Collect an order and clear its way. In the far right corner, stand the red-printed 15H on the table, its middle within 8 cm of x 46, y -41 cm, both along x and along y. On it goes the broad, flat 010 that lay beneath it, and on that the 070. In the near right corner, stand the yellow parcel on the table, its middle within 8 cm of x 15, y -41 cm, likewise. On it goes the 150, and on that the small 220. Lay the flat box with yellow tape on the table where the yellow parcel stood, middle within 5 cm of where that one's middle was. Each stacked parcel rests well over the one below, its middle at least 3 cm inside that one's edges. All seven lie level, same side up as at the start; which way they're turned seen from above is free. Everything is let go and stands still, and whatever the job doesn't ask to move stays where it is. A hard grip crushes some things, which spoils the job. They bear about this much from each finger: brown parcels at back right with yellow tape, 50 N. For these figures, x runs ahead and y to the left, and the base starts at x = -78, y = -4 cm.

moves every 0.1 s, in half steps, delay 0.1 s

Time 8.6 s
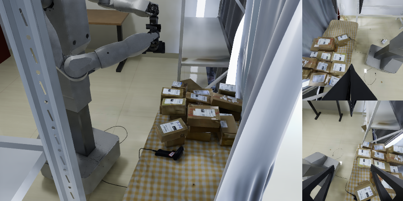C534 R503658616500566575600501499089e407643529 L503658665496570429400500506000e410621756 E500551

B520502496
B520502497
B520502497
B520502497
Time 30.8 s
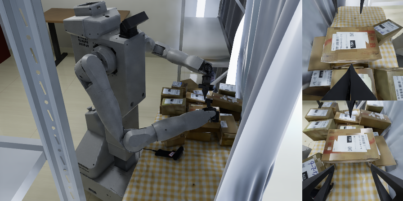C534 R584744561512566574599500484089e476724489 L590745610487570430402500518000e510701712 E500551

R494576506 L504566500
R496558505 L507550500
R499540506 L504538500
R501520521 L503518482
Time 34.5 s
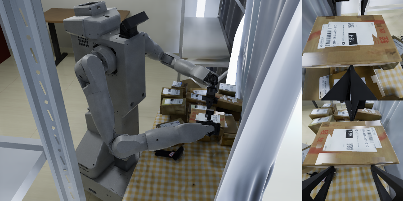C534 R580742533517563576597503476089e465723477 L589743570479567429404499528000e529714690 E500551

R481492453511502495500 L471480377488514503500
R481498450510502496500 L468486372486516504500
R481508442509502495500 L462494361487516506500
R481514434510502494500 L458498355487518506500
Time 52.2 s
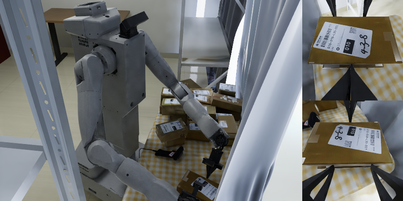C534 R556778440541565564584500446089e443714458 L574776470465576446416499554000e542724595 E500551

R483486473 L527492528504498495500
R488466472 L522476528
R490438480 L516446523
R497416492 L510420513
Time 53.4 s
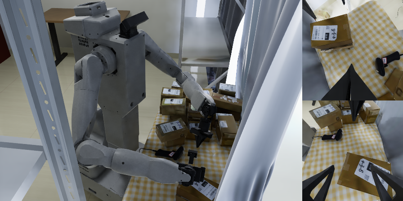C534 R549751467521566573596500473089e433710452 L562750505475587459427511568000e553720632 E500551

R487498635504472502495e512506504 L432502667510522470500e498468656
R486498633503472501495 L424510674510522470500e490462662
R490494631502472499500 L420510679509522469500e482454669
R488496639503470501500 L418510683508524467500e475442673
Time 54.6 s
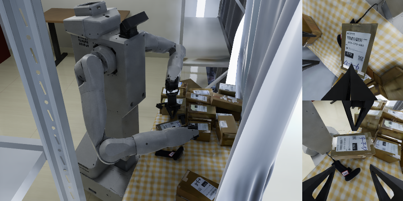C534 R539755543475562575595501531083e451718464 L533752570506594467461533586000e544695695 E500551

R505496511 L456508581503510489500e475430565
R512490497 L477506547504506495500e487464532
R506498499 L493504516
hold
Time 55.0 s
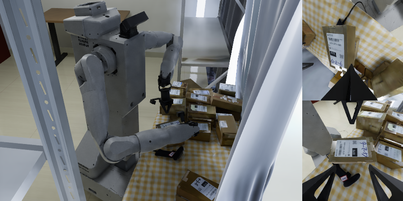C534 R539754547472562574594501534080e455717464 L526753584510594468468533589000e539683706 E500551

L502504499
L503504498
L503504498
L501504497
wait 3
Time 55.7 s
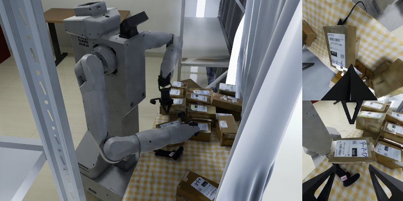C534 R539754547473562574594501534080e455717464 L526753583510594468468534588000e539684706 E500551

hold
R500504500
R500504500
hold
hold
hold
hold
R499504498
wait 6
R498520504 L501520497
R496538505 L500538496
R494568506 L498564492500498500500
R493586507e500514512 L496584493
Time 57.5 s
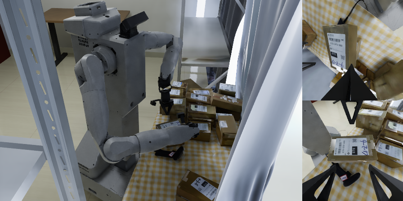C534 R539758546473562574594501534080e454717465 L527756582511594467469535588000e538686705 E500551

R495574508e502510508 L495574496
R499554503 L496558500
R504522514 L504532488
R496508531 L509516476
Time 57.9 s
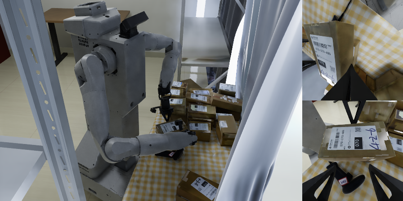C534 R538771547472562573594502534080e454720467 L527769581511594467468535588000e536693703 E500551

R486496542507498500500 L518496461492500495500
R482492544512496504500 L530484458484500489500
R485492537512498504500 L533482466484500486500
R485488540515498505500e506506506 L539478460483500484500
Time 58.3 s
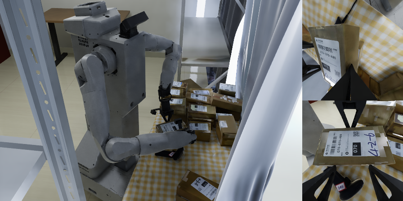C534 R537771551472560575594501534080e454721468 L528769576512593465468537587000e536696700 E500551

R485474537512496504500e506500499 L535468465484500486500
R484460531511494503500 L531454462484500486500
R482440525509494504500 L532434461484500486500
R479432523509494504500 L531418459485500488500
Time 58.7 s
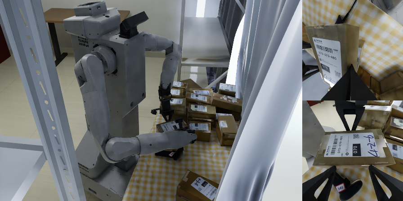C534 R538767552473558577594500534080e454719467 L528767576513593465469537587000e537696700 E500551

R480440522508494502500 L531424459485500488500
R479454523507494503500 L531436462484498486500
R479474527507494503500e506492491 L528456466484498486500
R478486530508494505500e507498496 L530468469485500488500
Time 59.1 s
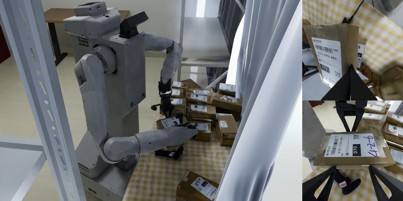C534 R537758550473558577594500534080e454717464 L528758575513593465469538587000e539694700 E500551

R481492530507496503500 L532476468485500488500
R481494530507494503500 L533476470485500488500
R479494531507494503500 L530476469485500488500
R479494531508494505500 L530476469485500488500
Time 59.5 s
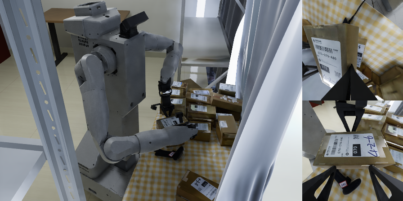C534 R537757550473558577594500533079e454715462 L528758575513593465469538587000e539694699 E500551

R479494531508494505500 L532476468485498488500
R479494531508494505500 L532476468485498488500
R484492519507496503500 L535474457483502487500
R485490507507500503500 L539472445480504487500
R493488481507504503500 L545466421477510486500
R497486464507508503500 L549464404475512487500
R502484442507512503500 L552460383475516487500
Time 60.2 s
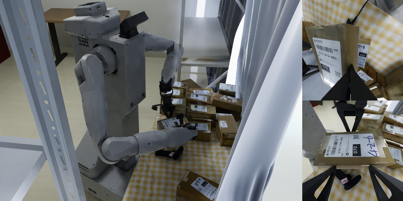C534 R538756545476558578595500530079e452714460 L530756569512591461474541587000e540697696 E500551

R507482428508516502500 L554456370477518489500
R511482418508518502500 L555454360476520491500
R513484414507518500500 L554454359478520495500
R514486416507516500500e472476470 L549456359481520495500
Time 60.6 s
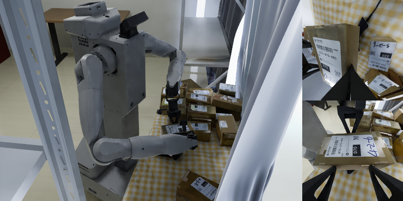C534 R542752526487557581599501516079e445709454 L538754551508589455486546588000e545705683 E500551

R517486417506518499500e477476474 L547458358482520497500
R519484416504518500500 L543458356483522499500
R520486417506518499500 L541458357486522499500
R522488421506516499500 L535460359486522499500
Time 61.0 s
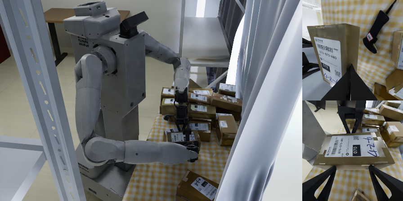C534 R546750504499557582600501501079e440704448 L545752530500588452498548588000e552712664 E500551

R521488424505516497500 L529462360486522499500e523524378
R521490428505516497500 L524464363485522502500
R522490430505516497500 L520464365486520504500
R526490432505516497500 L517464367487520506500
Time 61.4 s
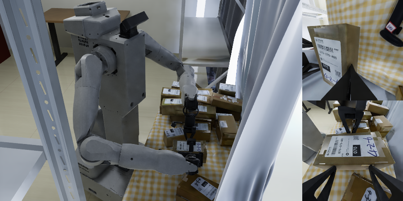C534 R550748484511557582599500486079e437701446 L553750509493588453511548587000e556716643 E500551

R527490434507516496500 L512464368487522506500
R528492438507514496500 L507466371487522506500
R529494440505514497500 L503468371485520507500
R531500443504514495500 L500474373484520508500
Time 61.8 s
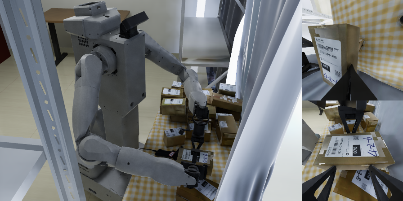C534 R554748465522557580596501473079e437699445 L560749490485588454522548585000e559714623 E500551

R533504447504514495500 L496478376485520509500
R533512458506512494500 L491486386486518508500
R534520467506510494500 L484494395486516508500
R529530487506506494500 L477504413486512508500
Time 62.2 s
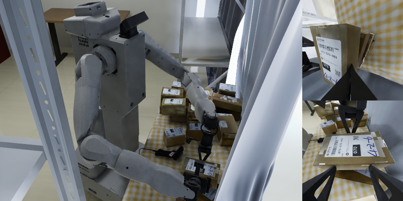C534 R557750449531557576593500463079e440698445 L566752474479587455530549581000e559711606 E500551

R530538503506502494500 L472512428487510510500
R527532521506500494500 L467508447487508510500
R524524532504498495500 L463500459489506509500
R513518525501496497500 L471496476493504504500
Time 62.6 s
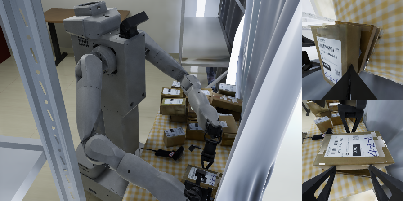C534 R558757443534557575591500458079e444700447 L568758467477587456533550580000e557711598 E500551

R503522517497496499500 L484500489497502499500
R505514520 L484496489
R508506521 L483492487495502503500
R508504521 L483492487494502506500
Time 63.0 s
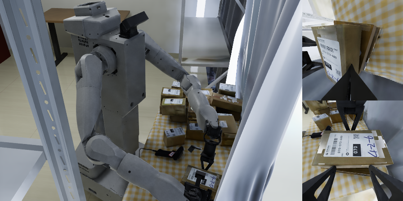C534 R558760443534559574591500458079e444700447 L568759467479587456534549580000e557710598 E500551

R509504523 L483494487496502505500
R508504521 L483492487496502505500
R508504521 L483494487495502503500
R509502523 L484494489495502503500
R509502523 L486496490
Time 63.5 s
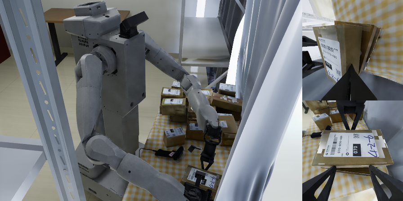C534 R557760443533559574591500458079e444700447 L567759467478587456534549580000e557710598 E500551

R510502524 L486496490
R510502524 L486496490
R497508502498498501500 L507506515503500498500
R484514477493498504500 L528516537509498492500
R483494473495498503500 L531498542507498493500
R487468475 L532480541506498494500
R497434483 L535446535504496495500
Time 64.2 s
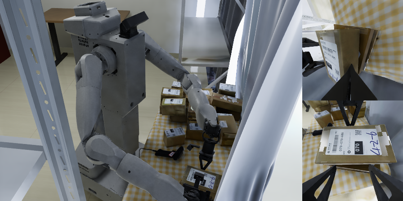C534 R555761441530561573592502460079e443699446 L566757470478588458537548580000e559709600 E500551

R504408491 L533420522502496496500
R530412522490502492493 L554422549506496494500
R554430549482500485493 L579440585509496492500
R567466574476498484488 L610478625515492491500
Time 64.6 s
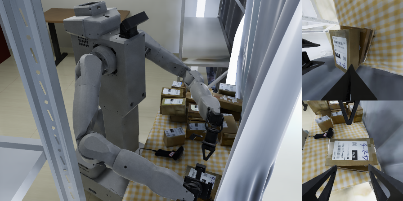C534 R558745441534563569591496459075e440694442 L569741475478588458537547580000e563705605 E500551

R576492589476498484492 L624506642517492489500
R579506597475498483488 L624518647518492491500
R580504599477498481492 L616518645516492492500
R581500596477500481487 L610510639516494492500
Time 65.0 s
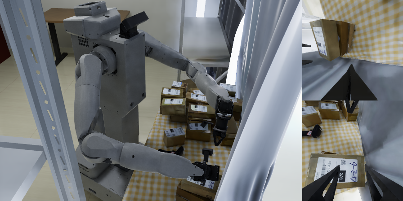C534 R573742456543570557589477461059e443694443 L589740498483592466537538585000e570699622 E500551

R582498590477502481492e544532529 L608510640516494492500
R579502590478502483488e546534533 L609516637516494492500
R576510592481502481493 L607516634515494491500
R555536574485502488492 L586532609514494492500
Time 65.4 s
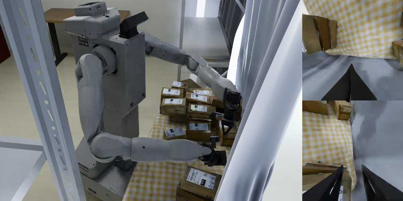C534 R589741472554572544584458465043e451699448 L605741521486595473537530588000e572695637 E500551

R542550556489502490500 L569550589512494493500
R524548532492502495500 L547552560510494496500e502490529
R512542516 L525548541507496500500e504490518
R506524501 L521524530505498497500
